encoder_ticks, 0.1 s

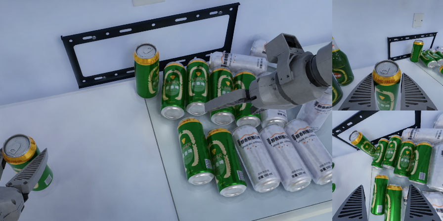R joints -25 -59 -61 -104 137 -57 -42, 517 -66 151, 23 49 -84, 32 -85 -41, 119. L joints 151 4 -33 -153 -27 23 -12, 355 366 155, 91 0 -40, 0 -100 0, 74. Camera 24 36 826, 57 6 -82, 10 -100 0
1769,1381,1358,863,3611,1394,1566,119,3770,2089,1670,312,1743,2311,1908,74

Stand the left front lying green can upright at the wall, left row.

1817,1433,1296,895,3648,1408,1546,119,3770,2089,1670,312,1743,2311,1908,33
